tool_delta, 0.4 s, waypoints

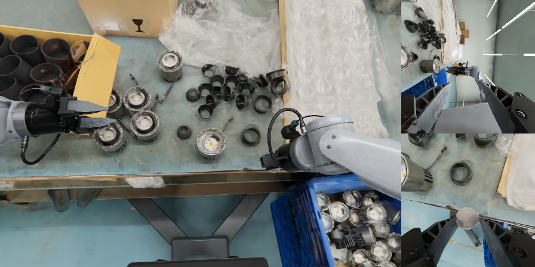R 195 714 190, -16 98 12, 97 14 19, 44. L -198 542 243, 100 0 4, 0 -100 0, 57. Camera 777, 0 93 36, 100 0 0

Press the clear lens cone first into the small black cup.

R526441454524526476489 L500500500500500500499
